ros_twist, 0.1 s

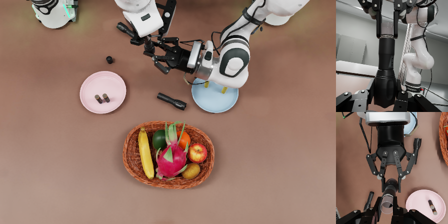R 366 -48 368, -19 4 -98, 94 -29 -20, 22. L 351 -46 274, -25 -94 23, -94 29 17, 38. Camera 856 33 1050, -33 -2 -94, 0 100 -2

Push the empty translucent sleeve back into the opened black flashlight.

right_twist: {linear: {x: 0.000, y: 0.000, z: 0.000}, angular: {x: 0.00, y: 0.00, z: 0.00}}
right_gripper: {position: 0.000}
left_twist: {linear: {x: 0.000, y: 0.000, z: 0.000}, angular: {x: 0.00, y: 0.00, z: 0.00}}
left_gripper: {position: 0.000}
